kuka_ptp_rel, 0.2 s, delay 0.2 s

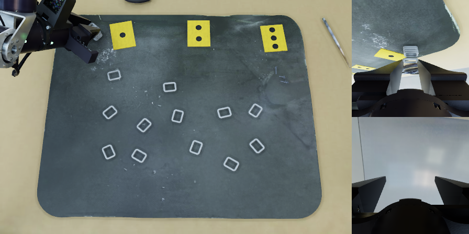R joints 22 2 0 3 32 -8, 233 -359 174, 98 -19 2, 19 97 -12, 88. L joints -16 109 58 3 18 19, 428 160 36, 53 -48 -70, 68 74 0, 24. Camera -7 -5 706, 35 0 -94, -1 -100 -1

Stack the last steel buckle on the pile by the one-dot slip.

L: PTP_REL {A1 0.00, A2 -0.06, A3 0.27, A4 -0.33, A5 0.01, A6 0.03}
L: GRIP(36.0)
